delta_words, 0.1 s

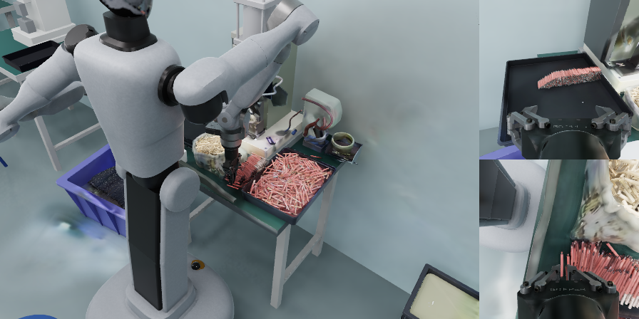R -27 973 1054, 0 100 1, 44 -1 90, 12. L -350 828 1384, 66 59 46, 60 -4 -80, 102. Camera 1000, 0 64 77, 100 0 0

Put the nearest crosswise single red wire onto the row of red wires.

R left 2 near 1 tipaway 0 close 1
